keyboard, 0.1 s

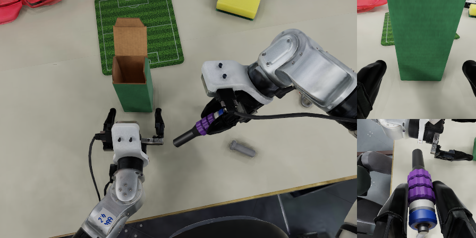R 53 501 181, -63 71 -32, -22 23 95, 26. L -89 616 242, 0 20 98, 100 0 0, 81. Camera 672, 0 94 35, 100 0 0

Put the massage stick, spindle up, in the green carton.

R> x25 L> f4 w7
